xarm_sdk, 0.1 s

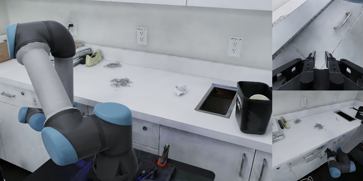R 357 403 -99, 76 -55 -35, -64 -56 -52, 22. Camera -629 -366 614, 83 38 -41, 42 -91 0
arm.set_servo_cartesian([357.0, 403.5, -99.3, -123.9, -51.0, -98.1])
arm.set_gripper_position(219)

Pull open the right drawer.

arm.set_servo_cartesian([353.6, 377.1, -97.2, -114.4, -43.9, -116.7])
arm.set_gripper_position(221)
